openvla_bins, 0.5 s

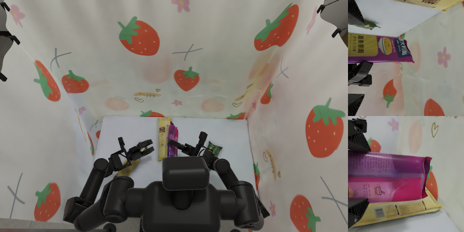R -8 166 1256, -73 -23 64, 53 41 74, 77. L -109 161 1222, 88 -41 23, 1 -48 -88, 108. Camera 1333, 1 -48 -88

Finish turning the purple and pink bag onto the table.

112 117 122 128 77 159 143 128 128 128 128 128 128 255
